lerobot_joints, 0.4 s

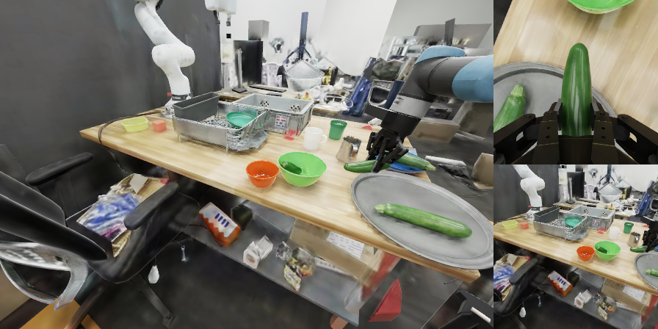R joints -210 -68 121 -139 -79 -91, 502 -81 93, 3 21 -98, 87 -49 -8, 29. Camera 263 480 386, 74 -39 -54, -46 -89 2
{"j1.pos": -210.3, "j2.pos": -67.6, "j3.pos": 121.4, "j4.pos": -139.3, "j5.pos": -78.6, "j6.pos": -90.6, "grip.pos": 35}

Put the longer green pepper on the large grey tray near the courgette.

{"j1.pos": -229.4, "j2.pos": -70.3, "j3.pos": 136.7, "j4.pos": -148.4, "j5.pos": -68.8, "j6.pos": -110.3, "grip.pos": 0}
